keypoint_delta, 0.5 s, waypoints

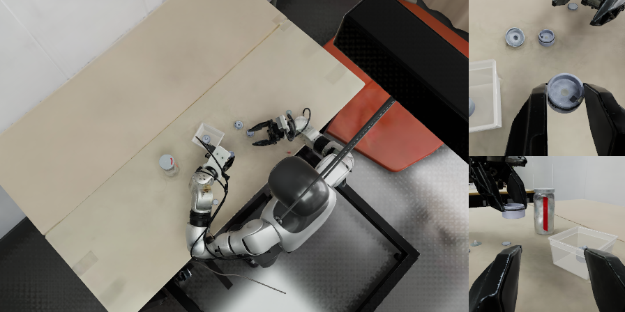R 68 1303 447, -95 -16 -28, -28 2 96, 43. L -13 1282 374, 51 55 66, 80 -1 -60, 24. Camera 1392, 0 96 28, 100 0 0

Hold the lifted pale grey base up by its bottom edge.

R463508488526494463503495464 L500500500481501514519500485
